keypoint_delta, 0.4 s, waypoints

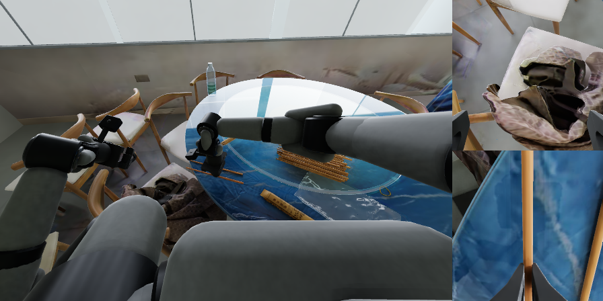R -42 510 359, 0 100 -1, 32 0 95, 5. L -361 386 357, -4 76 65, 96 21 -18, 89. Base. Camera 549, 0 72 70, 100 0 0

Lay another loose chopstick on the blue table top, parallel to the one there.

R499526500501500506498500496 L500500500 B500500500
